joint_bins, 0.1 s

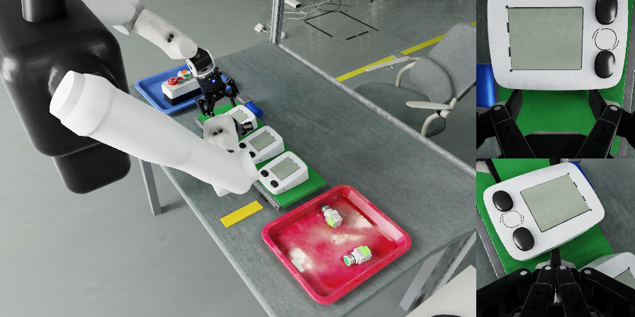R joints -45 -8 85 -75 60 13 34, 433 45 59, 55 44 -71, 82 -43 37, 0. L joints -62 26 -95 -70 -52 -27 -31, 453 166 56, 26 -25 -93, -97 -5 -25, 78. Camera -60 -775 870, 37 62 -69, 86 -52 0

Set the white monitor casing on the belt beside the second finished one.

128 127 128 128 128 128 128 0 128 128 127 128 128 128 129 225
